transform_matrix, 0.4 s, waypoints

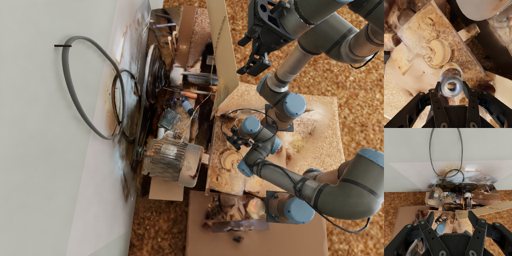R 376 -172 820, 47 1 -88, -1 -100 -1, 87. L 241 -94 136, 0 1 -100, 73 -68 -1, 60. Camera 487 198 1403, 2 -26 -97, -100 -7 0
right matrix: 0.883 -0.007 0.469 0.376 -0.012 -1.000 0.007 -0.172 0.469 -0.012 -0.883 0.820; gripper: 0.087
left matrix: 0.683 0.731 -0.004 0.241 0.731 -0.683 0.007 -0.094 0.003 -0.008 -1.000 0.136; gripper: 0.060

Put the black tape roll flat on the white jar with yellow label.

left matrix: 0.682 0.731 -0.006 0.242 0.731 -0.682 0.008 -0.094 0.002 -0.010 -1.000 0.132; gripper: 0.021
